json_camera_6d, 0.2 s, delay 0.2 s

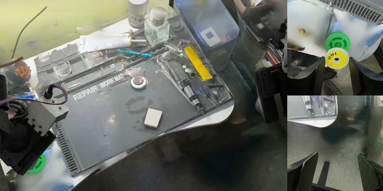R 267 6 684, -21 -16 97, 93 -34 14, 75. L -258 132 745, 14 25 96, 73 62 -27, 45. Camera 806, 0 -39 -92
{"right": {"position": [0.267, 0.006, 0.684], "rotation": [-0.302, -0.928, -0.219, 0.931, -0.336, 0.144], "gripper": 0.075}, "left": {"position": [-0.258, 0.132, 0.745], "rotation": [0.667, -0.739, 0.097, 0.732, 0.625, -0.273], "gripper": 0.045}}

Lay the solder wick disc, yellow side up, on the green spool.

{"right": {"position": [0.267, 0.006, 0.684], "rotation": [-0.301, -0.928, -0.219, 0.931, -0.336, 0.144], "gripper": 0.075}, "left": {"position": [-0.252, 0.127, 0.739], "rotation": [0.664, -0.746, 0.056, 0.727, 0.627, -0.279], "gripper": 0.034}}
